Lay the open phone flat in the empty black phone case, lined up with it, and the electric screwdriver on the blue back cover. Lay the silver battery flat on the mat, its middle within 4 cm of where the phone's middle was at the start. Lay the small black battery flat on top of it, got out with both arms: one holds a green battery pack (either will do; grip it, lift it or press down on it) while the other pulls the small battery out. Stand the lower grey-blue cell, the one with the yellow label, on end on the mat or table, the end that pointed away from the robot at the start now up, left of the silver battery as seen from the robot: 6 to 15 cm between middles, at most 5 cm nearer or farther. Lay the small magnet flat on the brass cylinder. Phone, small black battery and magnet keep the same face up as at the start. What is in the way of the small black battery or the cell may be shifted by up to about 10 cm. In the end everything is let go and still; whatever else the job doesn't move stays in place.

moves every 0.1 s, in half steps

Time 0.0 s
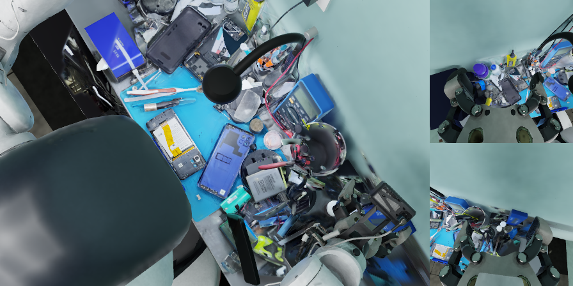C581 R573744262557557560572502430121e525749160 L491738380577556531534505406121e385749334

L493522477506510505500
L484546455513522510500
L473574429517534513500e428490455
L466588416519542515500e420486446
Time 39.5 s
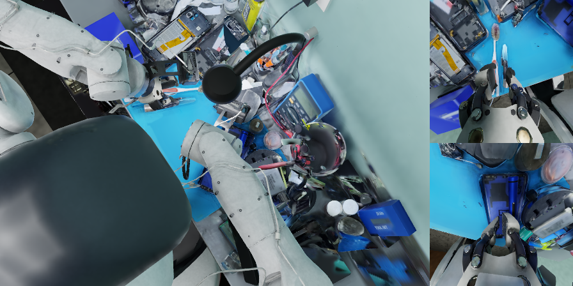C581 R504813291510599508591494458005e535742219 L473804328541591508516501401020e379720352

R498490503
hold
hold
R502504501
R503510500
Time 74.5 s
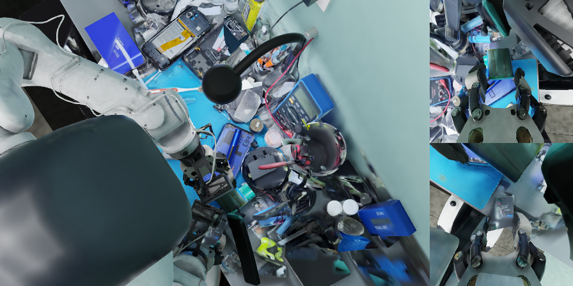C581 R495818244522589540592494462054e486753142 L503803271550569447416523450057e399753335

R499506494499500502494
R499506494497500500494
R499506494498500499494
R499506494498500499504
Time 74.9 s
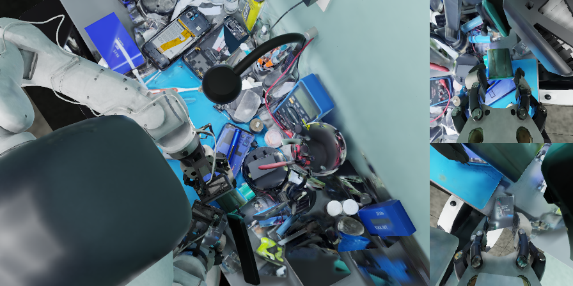C581 R495818244522589540592494462054e486753142 L503803271550569447416523450057e399753335

R499506494
R499506494
R498496493
R498488493
R495480496
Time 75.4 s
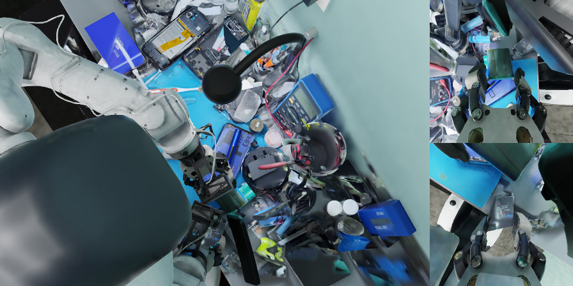C581 R495816243523589539592493462054e486753142 L503803271550569447416523450057e399753335

R495478496
R495486496
R497496498
hold
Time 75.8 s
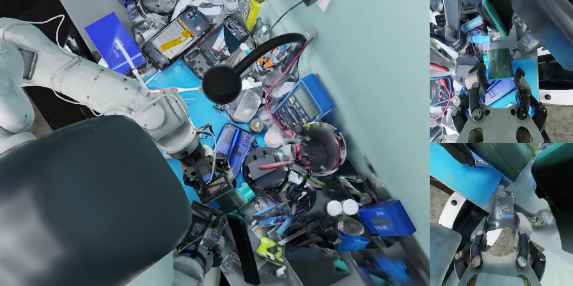C581 R494814243523589539592493462054e487751141 L503803271550569447416523450057e399753335

hold
R501494486508498499500
R502488474516496495500
R503488457519492492500
R499488452519490492500
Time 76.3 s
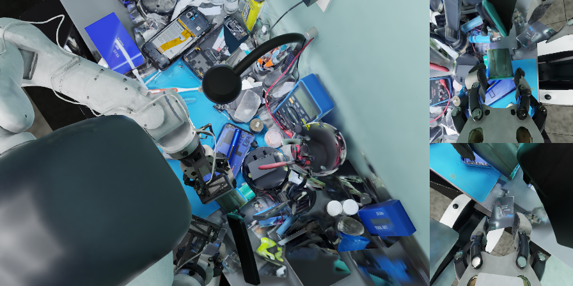C581 R495812240525583550593495463054e491742134 L503803271550569447416523450057e399753335

R498492446518490493500 L511502476488504499490
R497494448518488493500 L522502451480506497490
R498498446515488494500 L529508442478508496490
R497500448512488494500 L529510442478510493490
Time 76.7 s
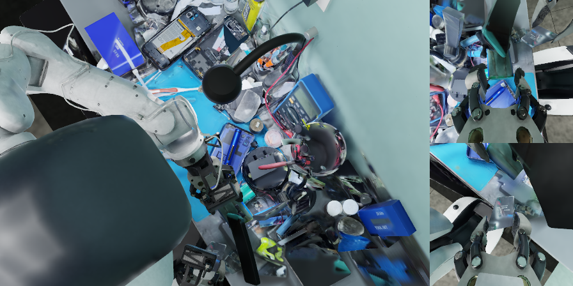C581 R495809230525572565595494470054e504723128 L507804262549559436415519451057e404756331

R497502468505492496500 L529516449482510494490
R497506485 L527524455488510493490
L518528463497508490490
L507532470506504489490
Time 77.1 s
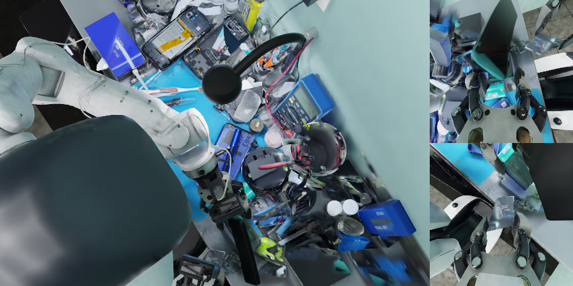C581 R495810227524572566596494472054e507719128 L512807254548552429413520455057e410759328

L499530479510498490490
L495528481509496492490
L491524483509498494490
L493520487509498494490
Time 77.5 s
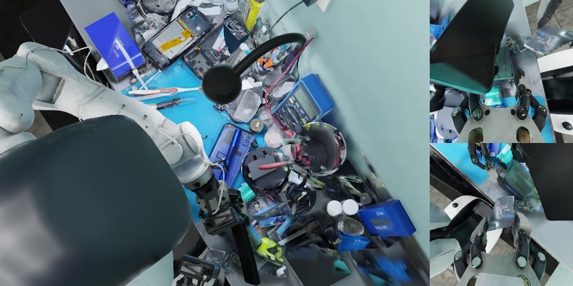C581 R495810227524571566596494472054e507719128 L512813250554554435416531456057e409760325

L495512494505498496514
L494506495501500498513
L496504499500500500510
L497504500
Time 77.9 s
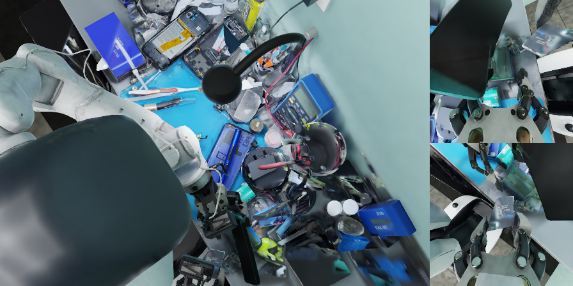C581 R495810227524571566596494472054e507719128 L511813249555553436416533456069e408761324

L497504500
L496504502
L499504502
hold
hold
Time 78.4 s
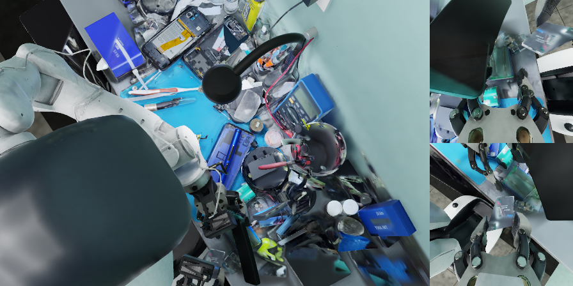C581 R495810227524571566596494472054e507719128 L511814250555554436416532456069e408761325

L497490508498498506500
L495482514494498511500
L493472522493496512500
L491472528495496514500
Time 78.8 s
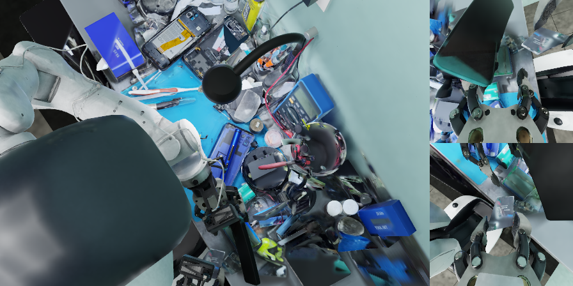C581 R495810227524571566596494472054e507719128 L509810252551556435415523453069e406760326

L483468532496494512500
L476468537497494510500
L456468547505494506500
L445470556512492504500
